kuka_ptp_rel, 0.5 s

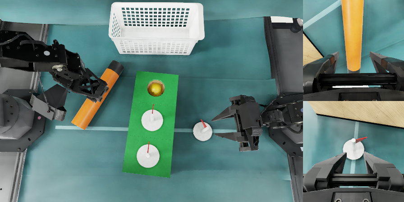R joints 6 -20 75 1 -12 -1, -22 -185 64, -6 73 -68, 100 9 1, 37. L joints 15 -10 39 1 61 132, 77 203 101, 1 1 -100, 46 89 1, 67. Camera -129 4 690, 29 2 -96, 2 -100 -1

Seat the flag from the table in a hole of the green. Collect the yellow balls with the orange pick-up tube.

R: PTP_REL {A1 0.15, A2 1.21, A3 0.22, A4 0.43, A5 -1.43, A6 -0.22}
R: GRIP(36.2)
L: PTP_REL {A1 0.01, A2 1.74, A3 1.65, A4 0.04, A5 -3.43, A6 -0.09}
